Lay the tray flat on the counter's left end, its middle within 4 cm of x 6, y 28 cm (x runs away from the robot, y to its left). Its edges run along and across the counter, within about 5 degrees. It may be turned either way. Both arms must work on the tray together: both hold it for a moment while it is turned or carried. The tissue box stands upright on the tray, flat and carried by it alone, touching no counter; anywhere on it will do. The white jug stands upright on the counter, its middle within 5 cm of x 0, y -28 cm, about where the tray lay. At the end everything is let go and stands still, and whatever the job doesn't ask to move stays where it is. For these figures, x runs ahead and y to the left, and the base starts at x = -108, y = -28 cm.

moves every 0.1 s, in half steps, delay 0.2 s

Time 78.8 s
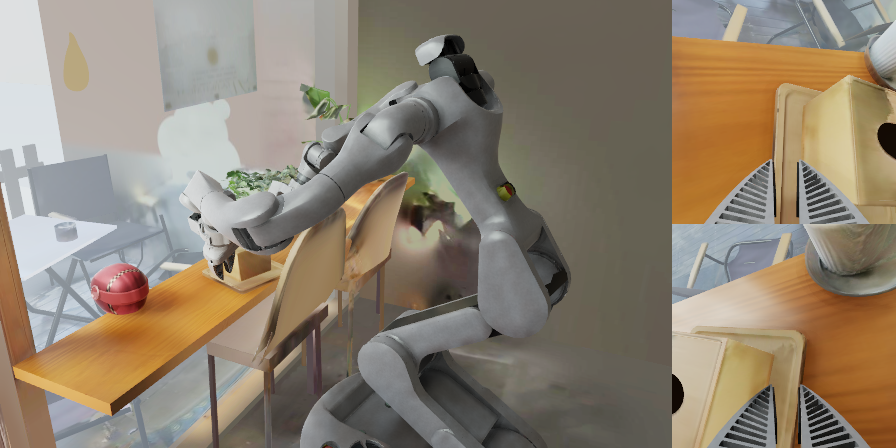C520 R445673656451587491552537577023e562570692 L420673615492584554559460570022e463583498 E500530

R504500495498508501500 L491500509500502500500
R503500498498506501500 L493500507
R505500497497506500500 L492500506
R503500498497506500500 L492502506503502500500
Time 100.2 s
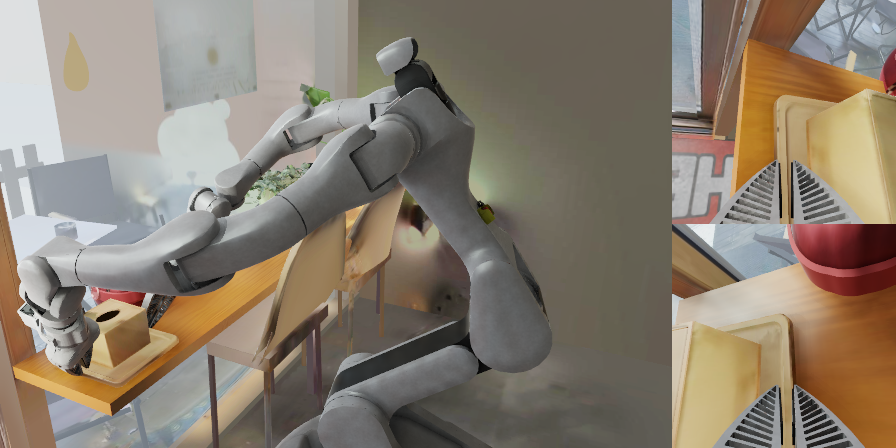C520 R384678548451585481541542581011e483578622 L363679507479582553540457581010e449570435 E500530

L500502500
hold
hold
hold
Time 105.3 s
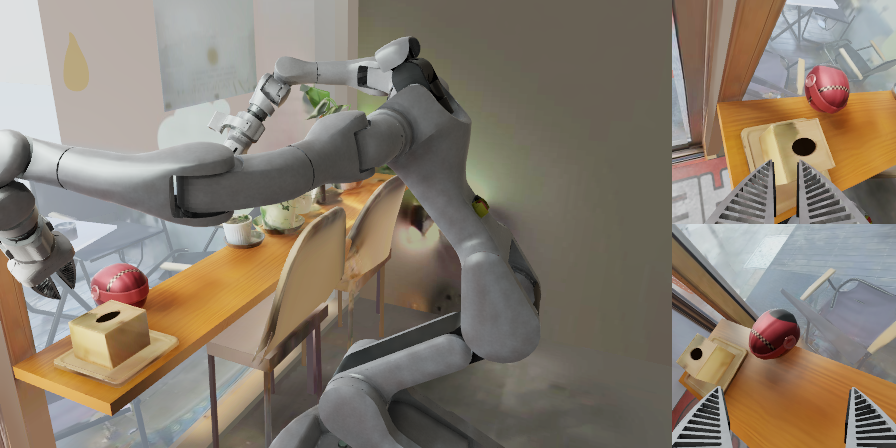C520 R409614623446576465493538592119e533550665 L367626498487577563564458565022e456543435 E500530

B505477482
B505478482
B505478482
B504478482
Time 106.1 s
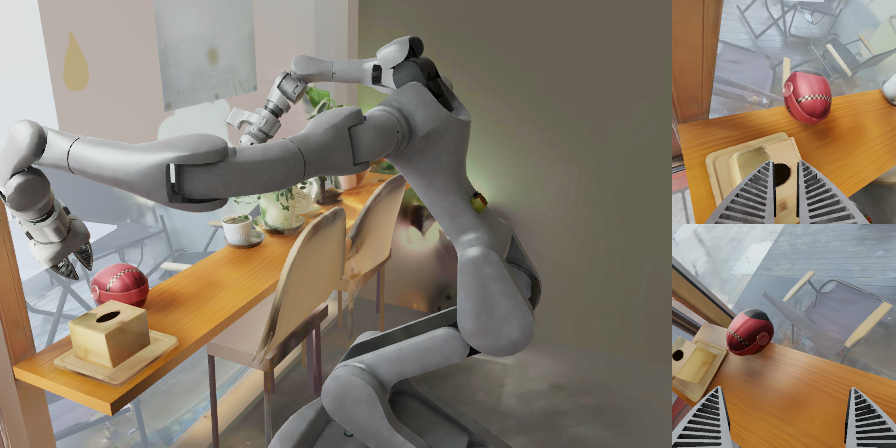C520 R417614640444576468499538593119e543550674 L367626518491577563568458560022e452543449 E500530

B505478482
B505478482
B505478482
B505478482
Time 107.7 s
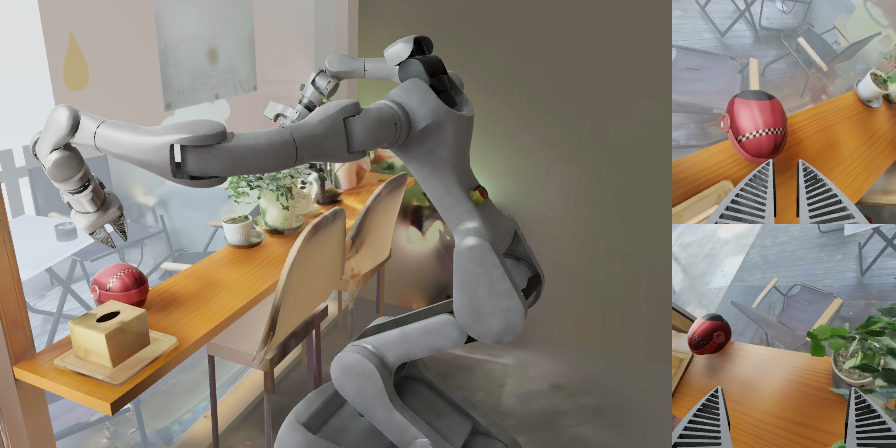C520 R439614675440576477513538592119e568550690 L371626562500577564576458550022e445543481 E500530

B505478482
B505478483
B504478483
B504478483
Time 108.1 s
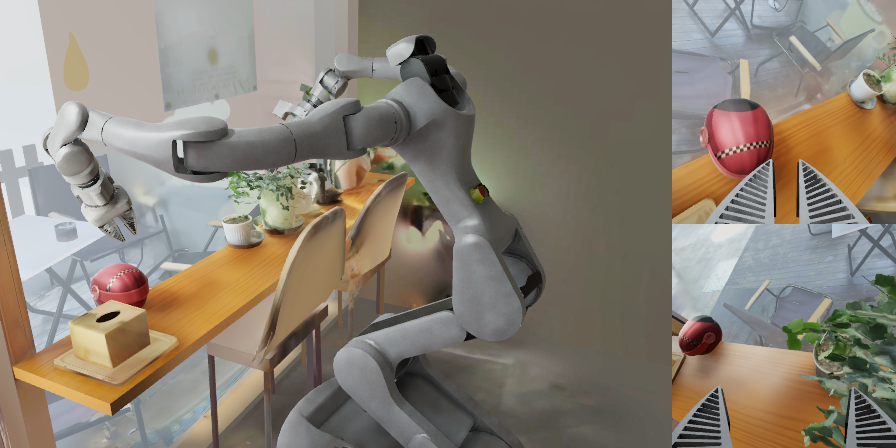C520 R445614683439576479516538591119e574550694 L373626572503577564578458547022e444543489 E500530

B504478482
B504478482
B504479482
B503479482
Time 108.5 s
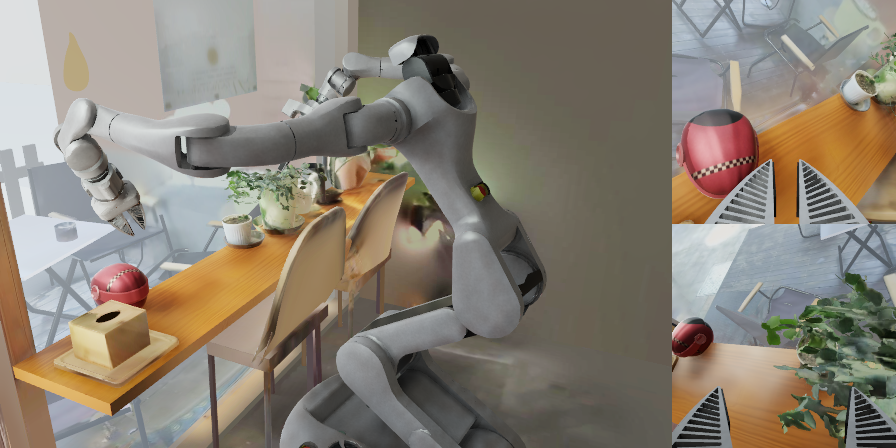C520 R451614691438576481519538591119e581550697 L375626583505577564579458544022e443543497 E500530

B503479482
B503478482
B502478482
B502478482
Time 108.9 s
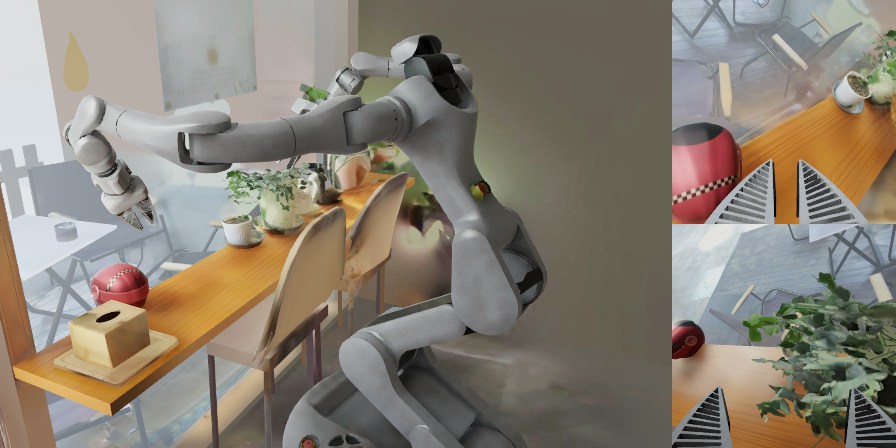C520 R457614699438576483522538590119e587550700 L377626593507577563581458541022e443543505 E500530

B501478482
B501478482
B501477483
B501477483
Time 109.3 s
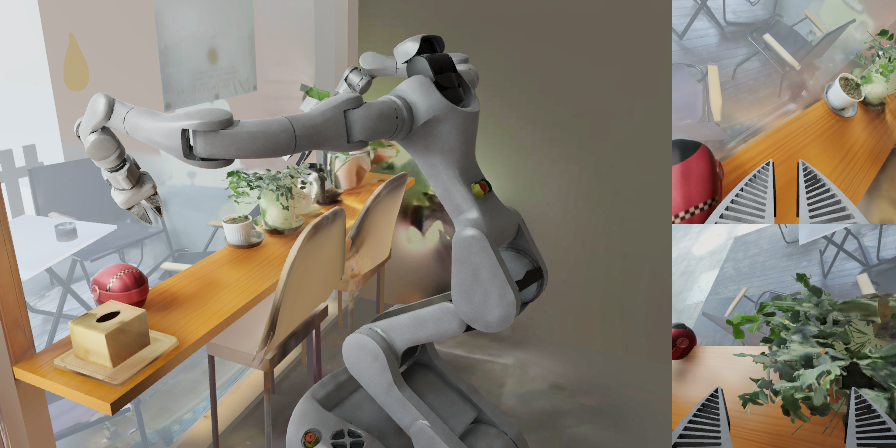C520 R462614706437576485525538589119e593550703 L380626602509577563582458539022e442543512 E500530

B502477483
B502477482
B502478482
B501478482
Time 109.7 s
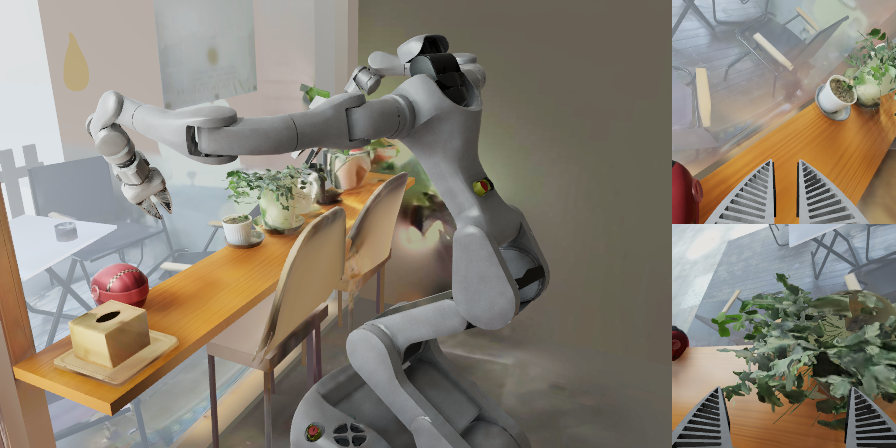C520 R470614714437576488528538588119e600550706 L384626614512577563584458536022e443543521 E500530

B501478482
B501478482
B501477482
B502477482
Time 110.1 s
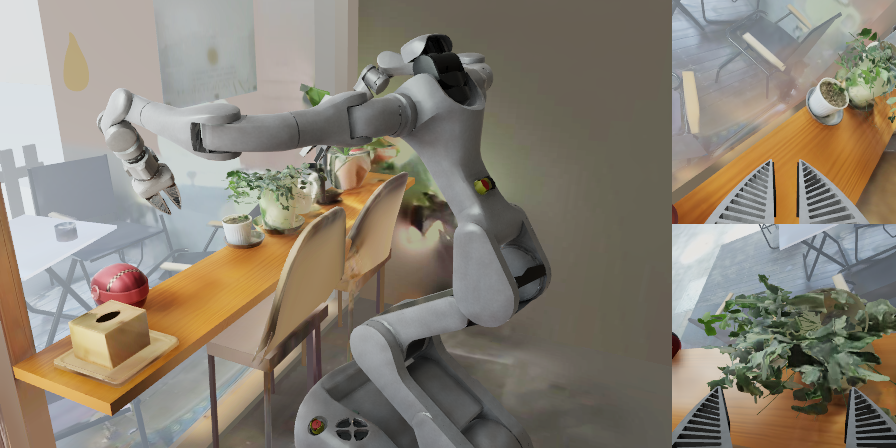C520 R478614720436576490532538587119e607550708 L388626624514577562585458533022e443543529 E500530

B502477482
B502477482
B502478483
B501478483
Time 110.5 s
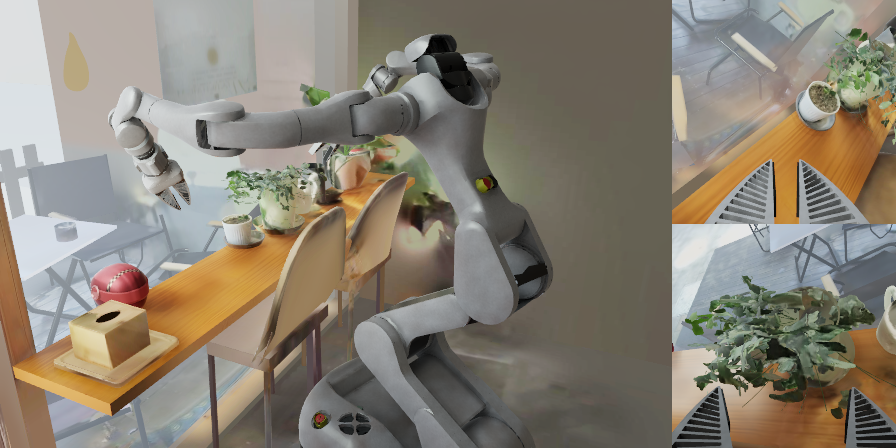C520 R484614726436576492534538586119e613550710 L391626632516577562586458530022e444543536 E500530

B501478483
B501478482
B501482487
B501487492
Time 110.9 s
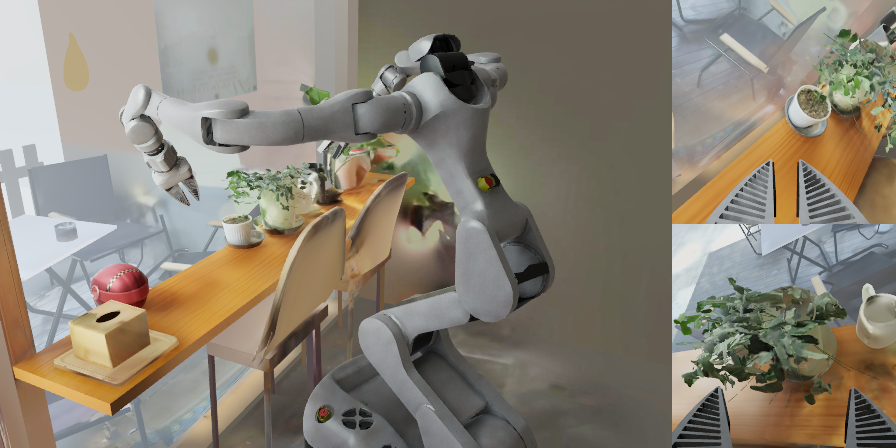C520 R493614733436576494538538585119e621550712 L396626643518577561587458527022e445543545 E500530

B500492496
B499495499
hold
hold
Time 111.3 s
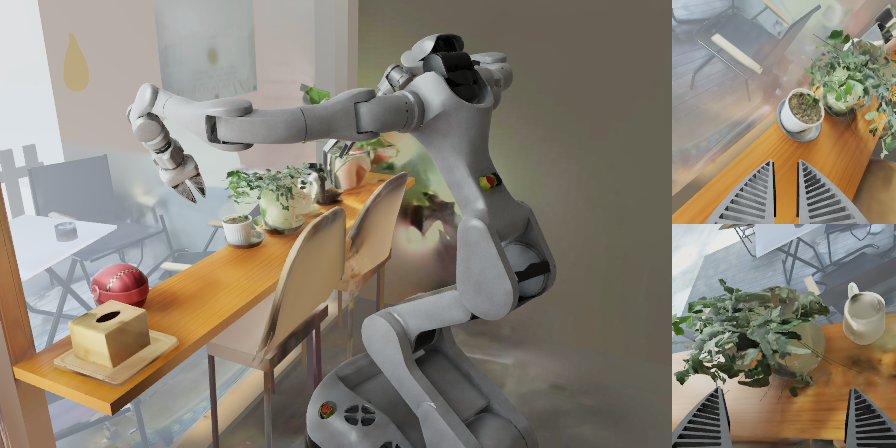C520 R497614737436576496539538584119e625550713 L399626648519577561587458525022e446543549 E500530

hold
R494512519504502498500e488500505
R474540565512508495500e461506514
R447576619523514489500e426518523
R426604646530518487500e397536526
R412626641535518488500e382556518
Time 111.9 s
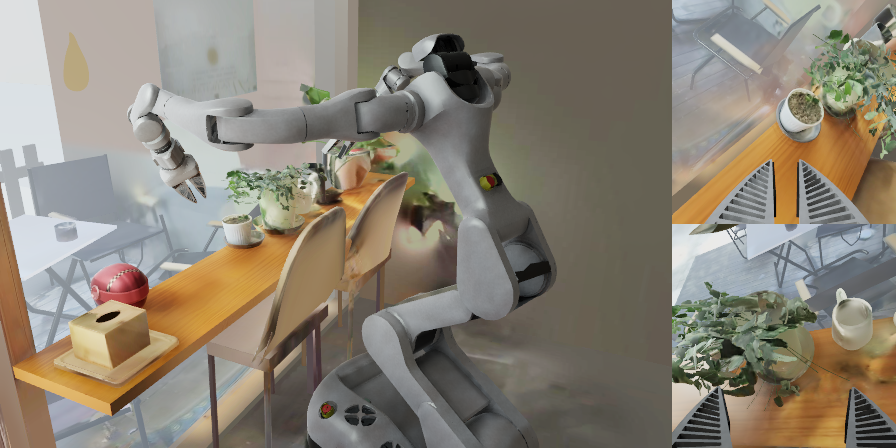C520 R494617746437578503543531585119e620551715 L399626649519577561587458525022e446543550 E500530

R408634619533516490500e380572506
R411626585528514493500e388578494
R428606548521510495500e408572486
R453574520511506497500e443550486
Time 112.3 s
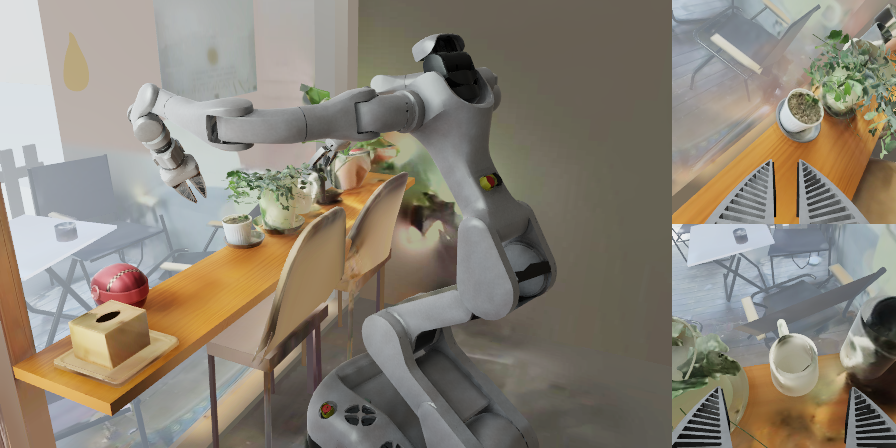C520 R478638775445578530555507583119e600560717 L399626649519577561587458525022e446543550 E500530

R479538503e474524493
R493512502
R497502503
R497502503
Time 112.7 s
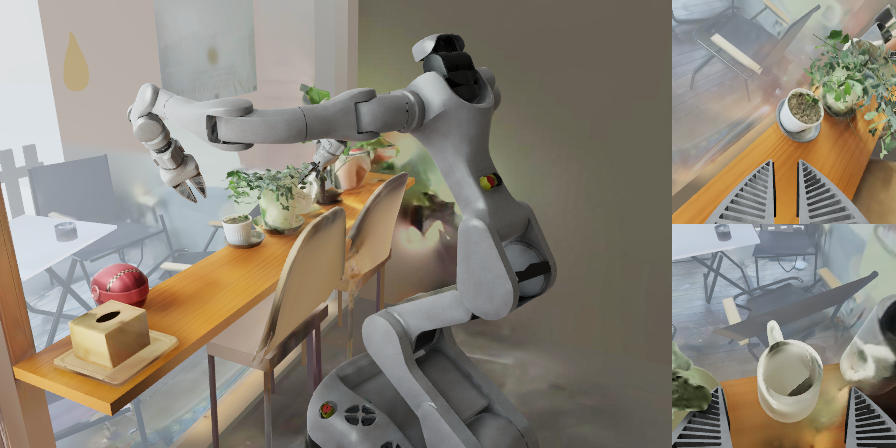C520 R471650779448577537558500581119e589568716 L399626649519577561587458525022e446543550 E500530

R497502503
R497500503
hold
hold
hold
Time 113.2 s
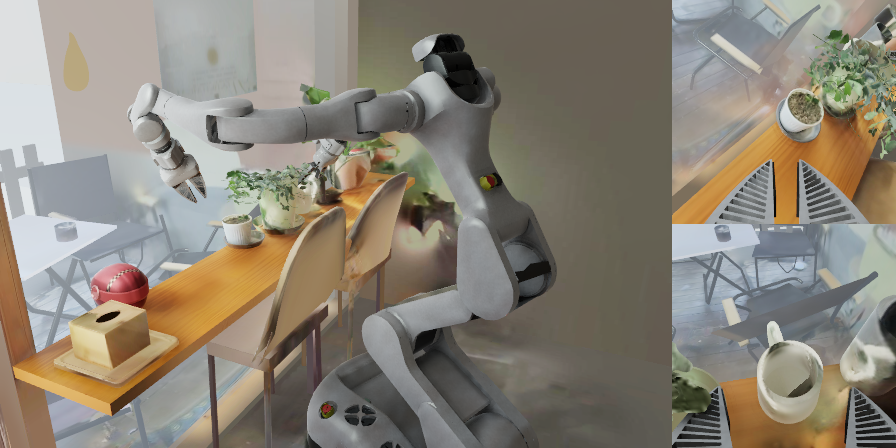C520 R471650779448577537558500581119e589569715 L399626649519577561587458525022e446543550 E500530

hold
R496510507
R489518512501500501500
R485526511
R486528509
R493520505
R492520503
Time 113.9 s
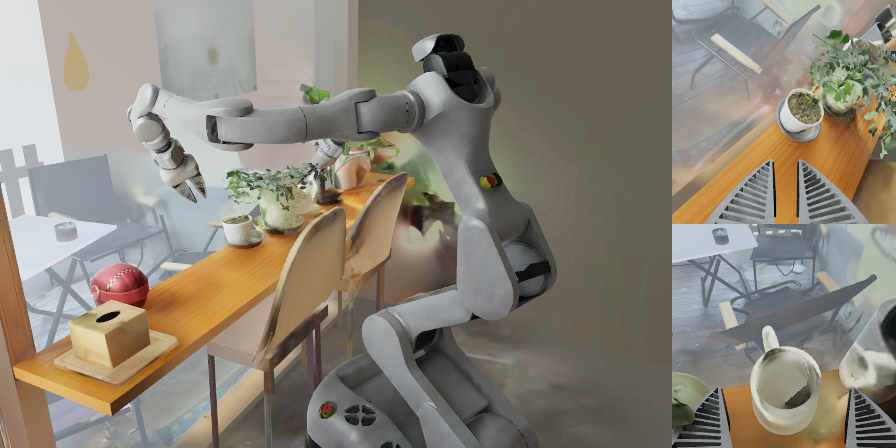C520 R468652782447576538559500581119e586570715 L399626649519577561587458525022e446543550 E500530

R489524506
R489526506
R488524505
R492518503
